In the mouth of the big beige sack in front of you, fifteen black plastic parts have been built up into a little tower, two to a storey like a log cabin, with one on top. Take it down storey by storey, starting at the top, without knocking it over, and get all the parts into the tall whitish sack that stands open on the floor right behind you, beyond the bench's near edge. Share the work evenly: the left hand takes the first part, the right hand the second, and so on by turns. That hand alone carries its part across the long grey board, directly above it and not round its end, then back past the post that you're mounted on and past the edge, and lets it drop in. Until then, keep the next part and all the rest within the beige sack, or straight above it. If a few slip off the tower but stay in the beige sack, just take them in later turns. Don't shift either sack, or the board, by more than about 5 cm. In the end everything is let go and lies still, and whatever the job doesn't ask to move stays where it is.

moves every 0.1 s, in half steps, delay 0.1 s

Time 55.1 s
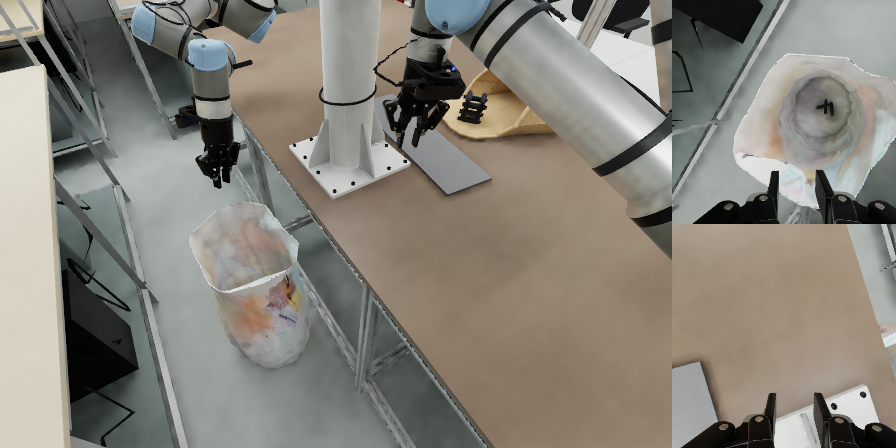C549 R536615405491599492402490484033 L422652416487597478542526587033

L509500507
L534500531502500502500
L572496567504498502500
L619490614506496503500
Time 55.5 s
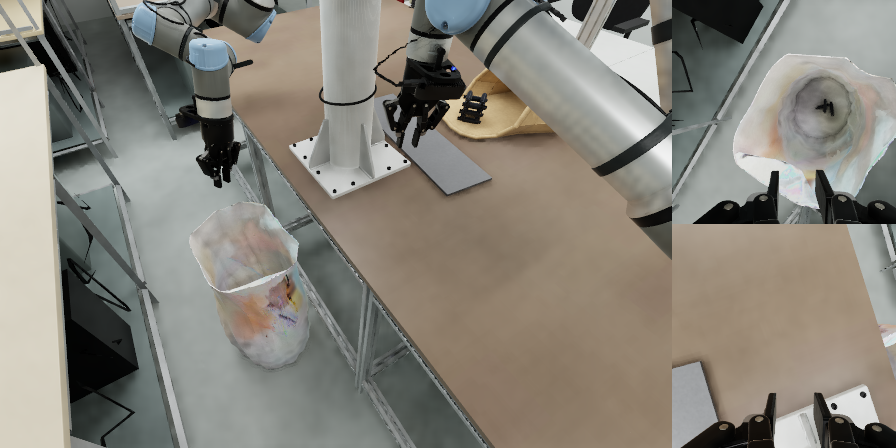C549 R536615405491599492402490484033 L423652417486597478541526587033

L659476663507494505500
L690456707507492505500
L654460672505494505500
L664436700505494505500
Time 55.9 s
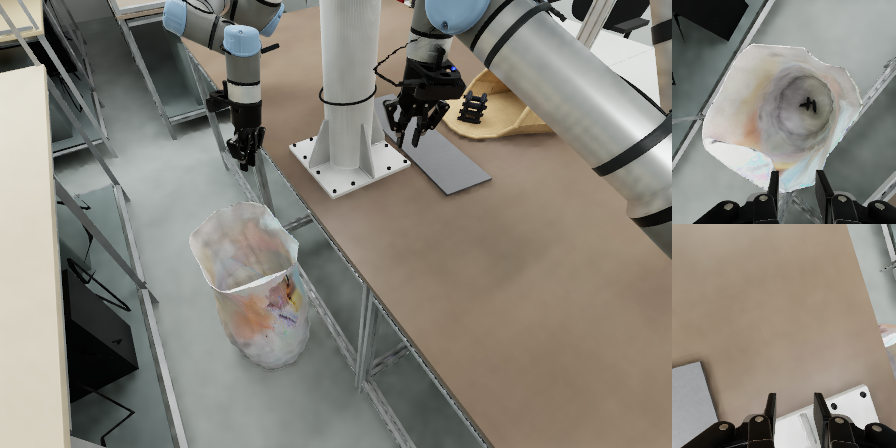C549 R536615405491599492402490484033 L439650434485597480539524589033

L667412724505492507500
L632422684505494505500
L637394713505492505500
L597416657503494504500
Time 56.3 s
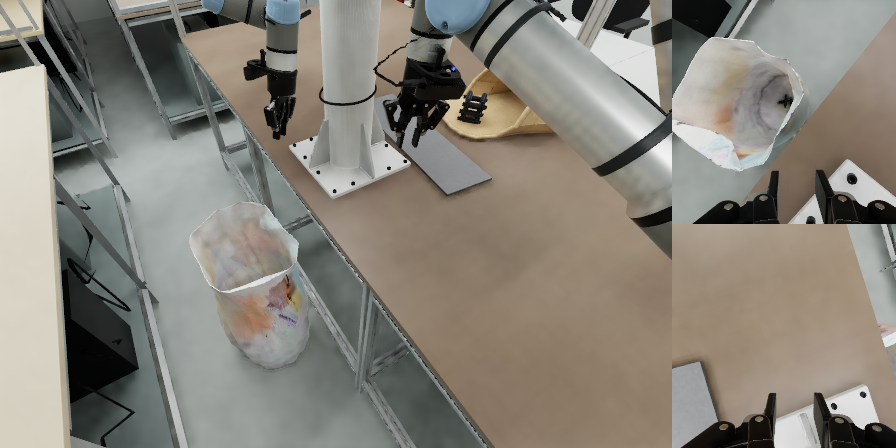C549 R536615405491599492402490484033 L458641458484597482536523590033

L602388684503492504500
L601362706501492504500
L580382667501492504500
L574362681501492504500
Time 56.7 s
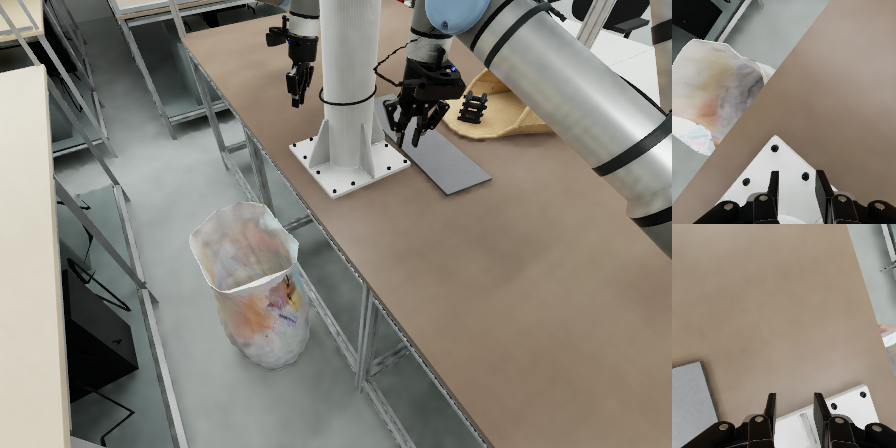C549 R536615405491599492402490484033 L471629480482597483533522592033

L563352677501492504500
L553346672501492504500
L539354654500492502500
L526382618500494502500
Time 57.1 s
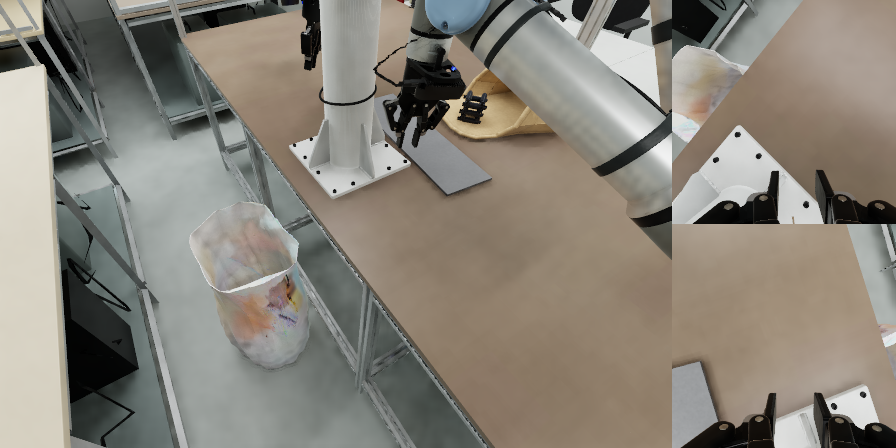C549 R536615405491599492402490484033 L479612501481597482529523593033

L514420578
L508452545
L505476525
L502488512
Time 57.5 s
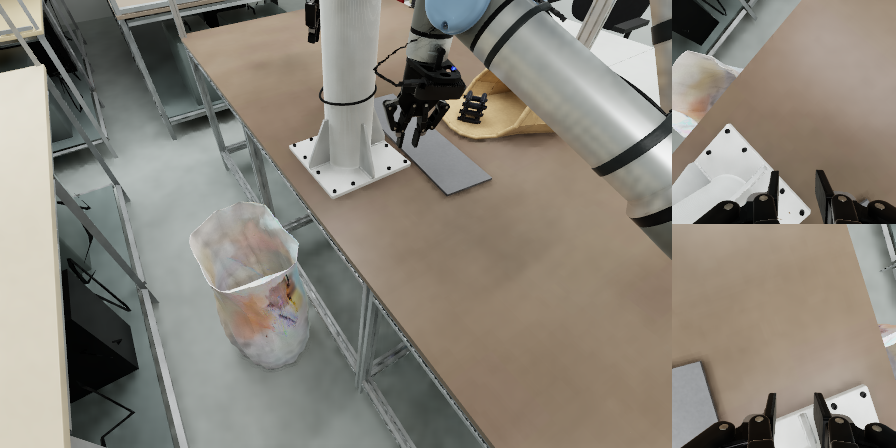C549 R536615405491599492402490484033 L481600512481596482527523594033

L501494506
L501498504
hold
hold
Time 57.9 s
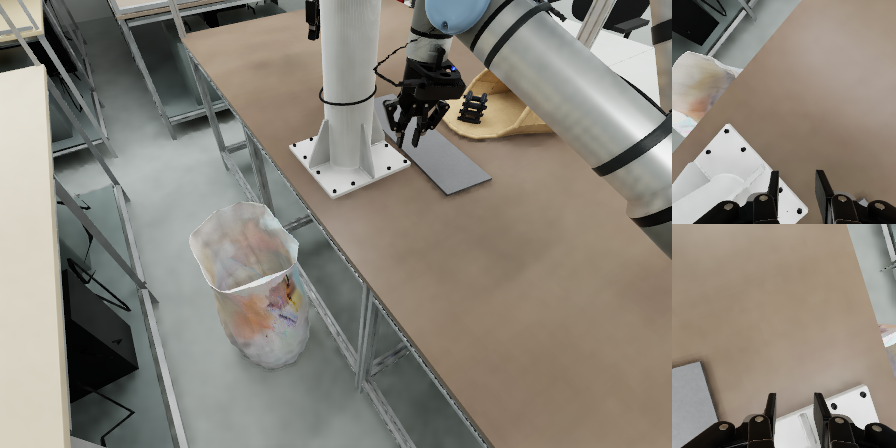C549 R536615405492599492402490484033 L482599514481596482527523594033

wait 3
R501506508
R507524527500506498500
R517552561499512496500
R533580603497520492500
R558606652497530490500
R592620703498538488500
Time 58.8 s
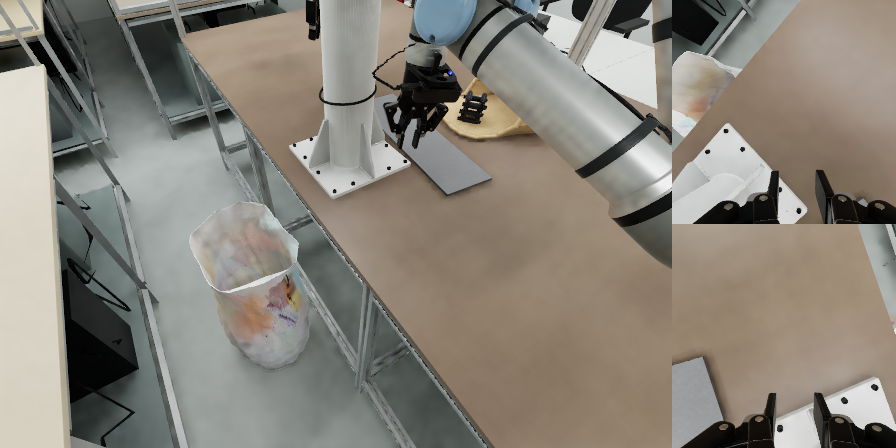C549 R538621411493599492401492488033 L482599514481596482527523594033

R581596671499532492500
R617592706499536490500
R658580739501540492500
R635558696503532492500
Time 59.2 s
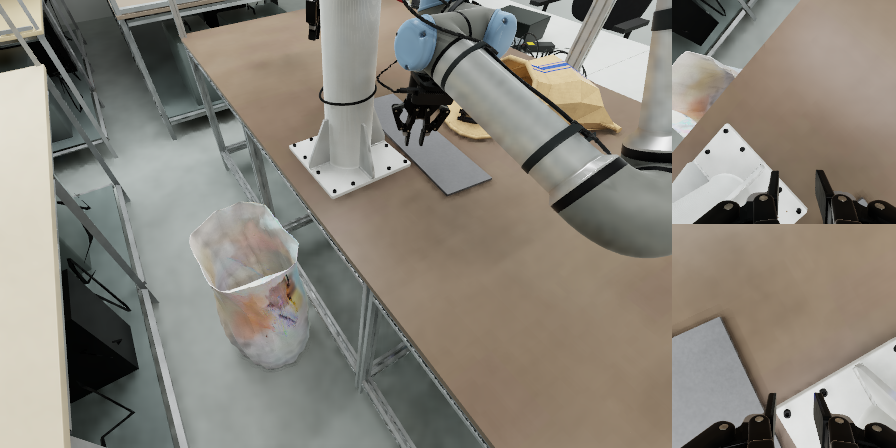C549 R549634433496600492400497503033 L482600514481596482527523594033

R677544730505538493500
R638524670505528495500
R681508700505532495500
R640500651504524497500
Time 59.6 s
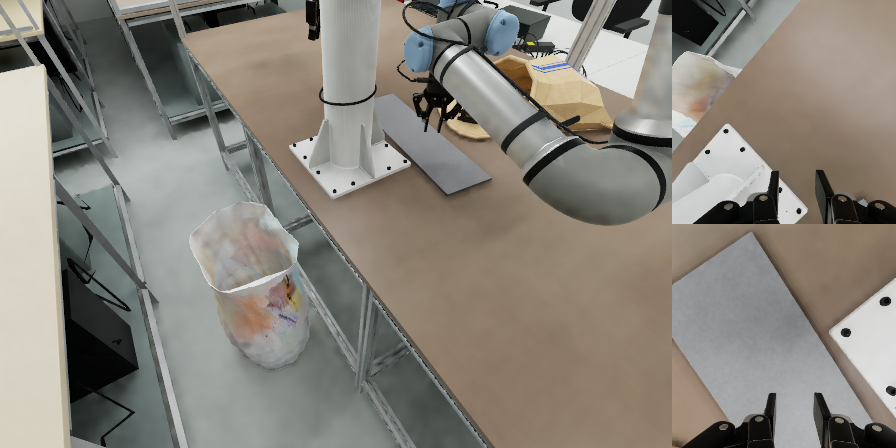C549 R567640458499600493401500517033 L482600514481596482527523594033

R683482680506528497500
R712462692508530497500
R676464655506524499500
R688450655508526499500
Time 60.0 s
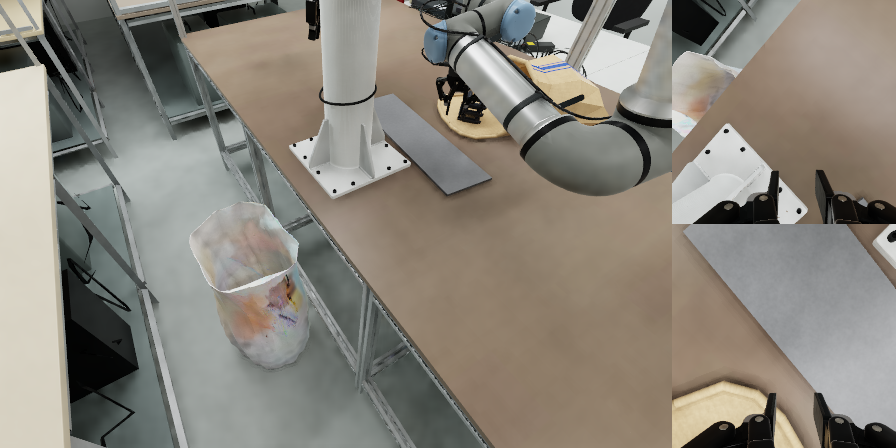C549 R588639479499600496404501528033 L482600514481596482527523594033

R673444634508522499500
R644448609508518499500
R603460575506514499500
R563474546504508499500
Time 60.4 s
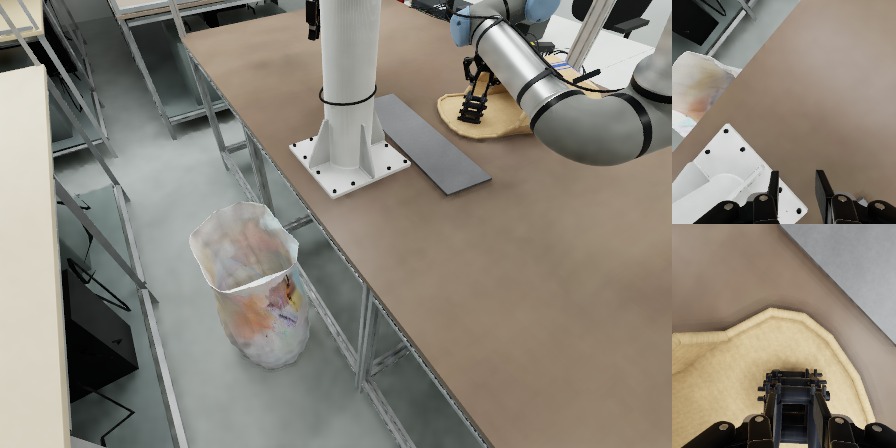C549 R608634495500600499407500538033 L482600514481596482527523594033

R533484524
R516492514
R507494507
R503496504
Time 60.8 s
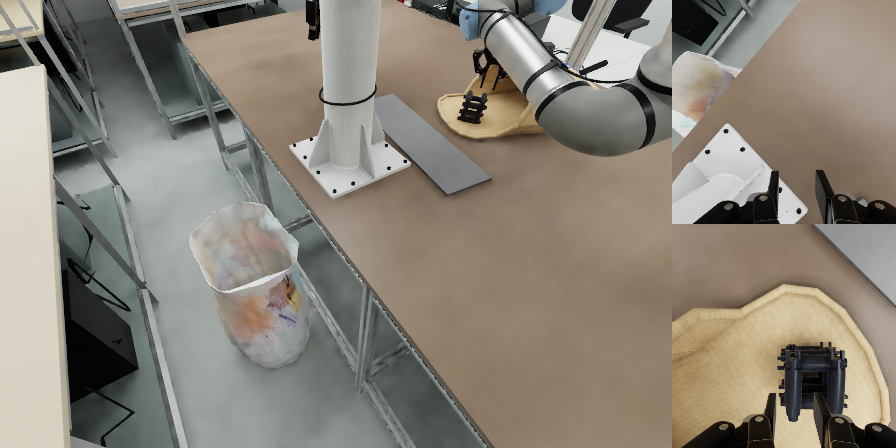C549 R614632499500600500408500540033 L482600514481596482527523594033

R501498504
hold
hold
hold
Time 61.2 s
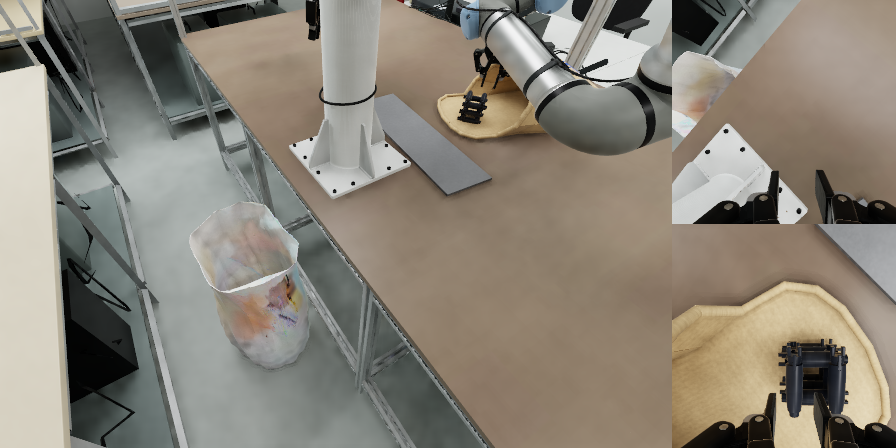C549 R615631499500600500408500540033 L482600514481596482527523594033

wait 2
R498512498
R498524498
R498536498
R496546498
R497540496
R497542496
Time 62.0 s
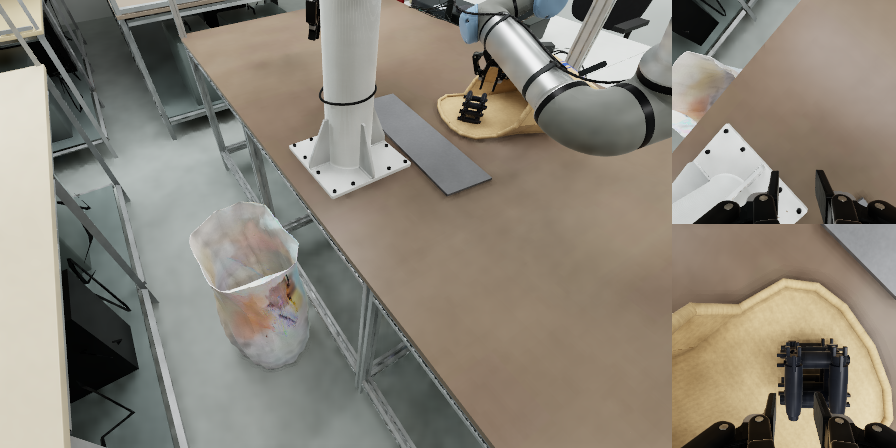C549 R614634500500600500408500540033 L482599514481596482527523594033

R499544496
R499542496
R499540496
R499532496
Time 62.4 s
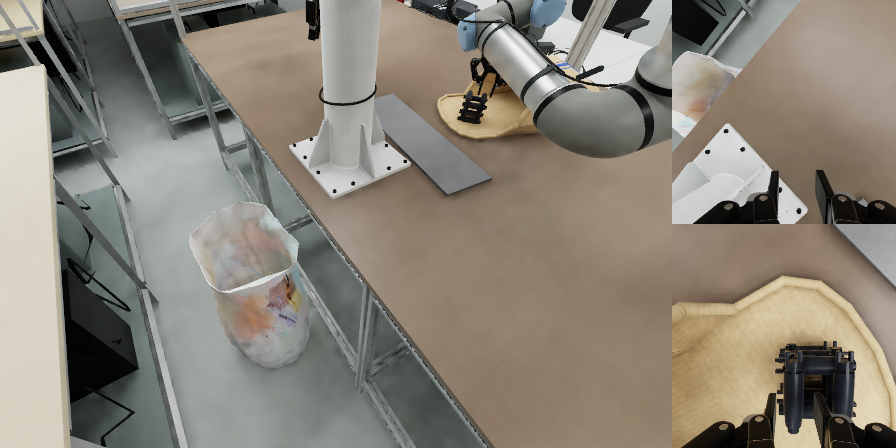C549 R614639500500600500408500540033 L482599514481596482527523594033

R499524496
R499518496498502500495
R499512496498502500495
R499510496498502500467
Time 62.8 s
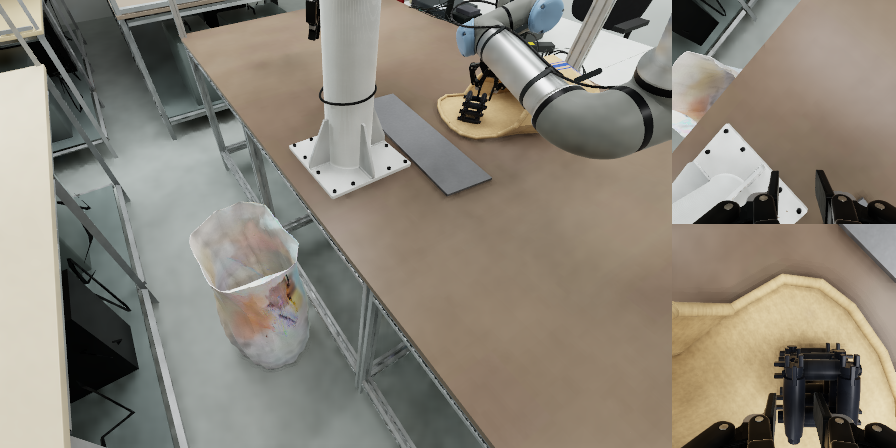C549 R614642500500600500408500540033 L482599514481596482527523594033

R498506498500500500467
R498504498500500500470
R498502498500500500472
R498494498500500500481
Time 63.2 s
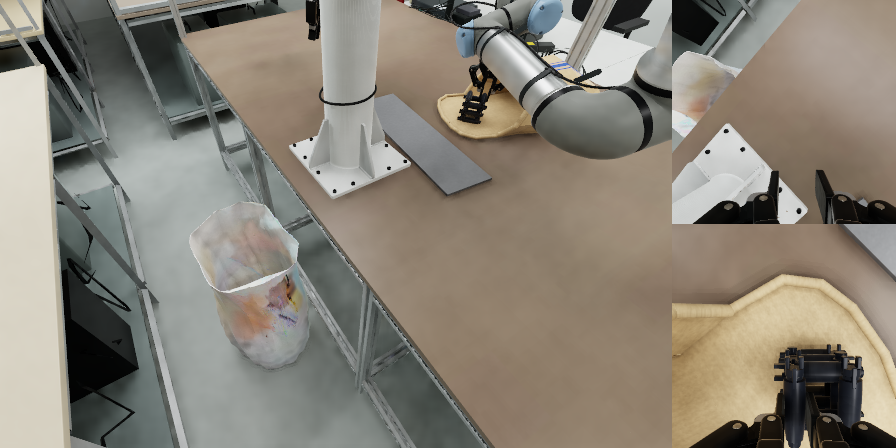C549 R614642500500600500408500540015 L482599514481596482527523594033

R500486498500500500489
R500474498500500500489
R500464498500500500489
R502456500
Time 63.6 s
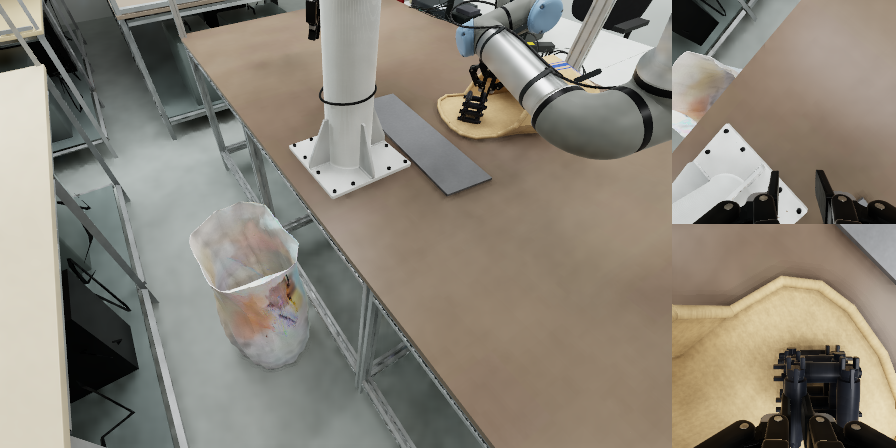C549 R614641499500600500409500540011 L482599514481596482527523594033

R504450500
R504446502
R501444504
R501452504
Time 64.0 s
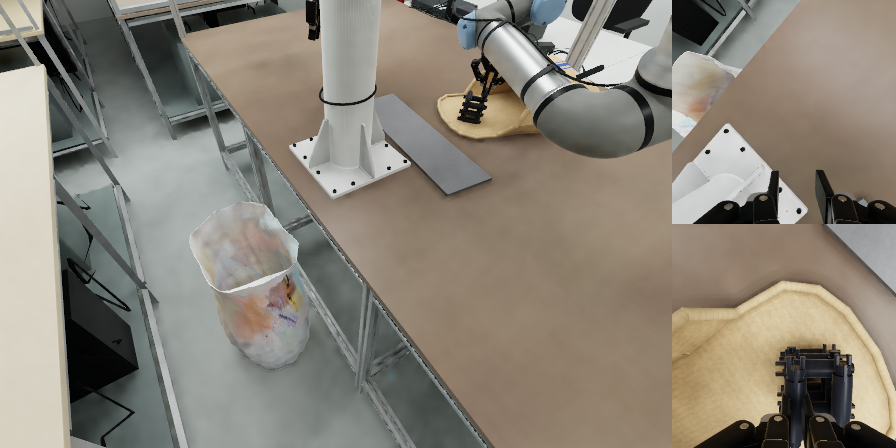C549 R614636499500600500409500541011 L482599514481596482527523594033

R501464504
R502476502
R504484502
R504490502
